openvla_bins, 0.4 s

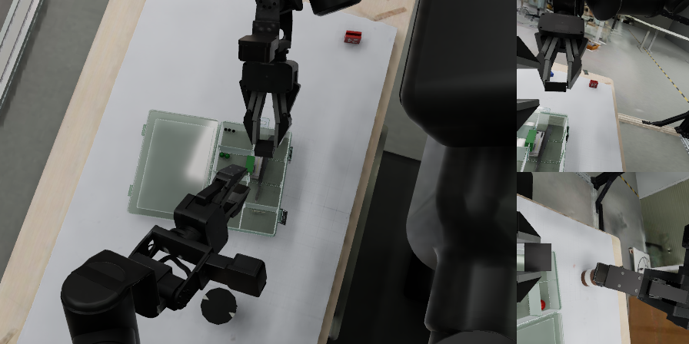R 14 -59 975, -5 96 28, -97 -12 21, 29. L -33 16 918, 49 -62 61, 10 73 67, 31. Camera 1103, 0 -23 -97

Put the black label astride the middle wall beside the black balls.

123 132 122 121 124 118 58 128 128 128 128 128 128 76
